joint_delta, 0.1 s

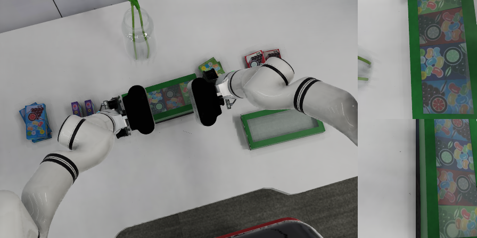R joints 57 107 -148 -35 -105 -33 119, 463 -102 40, 34 21 -92, 93 4 35, 9. L joints -57 -108 142 39 118 36 -128, 452 107 38, 34 -19 -92, -94 -3 -34, 11. Camera 130 57 1077, 26 -7 -96, -27 -96 0

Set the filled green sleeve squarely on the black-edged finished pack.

R496502503503506503493501 L501499497497495495507499
